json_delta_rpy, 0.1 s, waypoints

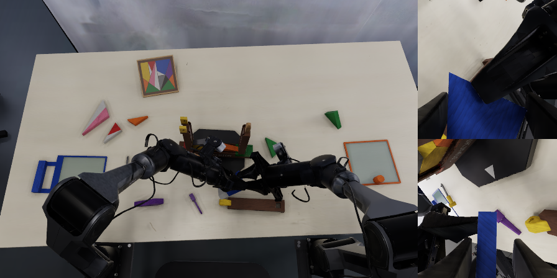R 199 -92 113, 8 79 -61, -58 -46 -67, 33. L 197 -66 121, -16 -82 -55, -55 -39 74, 63. Camera 7 6 907, 37 0 -93, -3 -100 -1

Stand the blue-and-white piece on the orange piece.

{"right": {"position": {"x": 7.8, "y": 7.8, "z": -6.3}, "rotation": {"roll": -0.2, "pitch": -1.1, "yaw": -0.6}, "grip": 0.35}, "left": {"position": {"x": 0.0, "y": -0.1, "z": -0.3}, "rotation": {"roll": -0.1, "pitch": 0.0, "yaw": 0.1}, "grip": 0.23}}
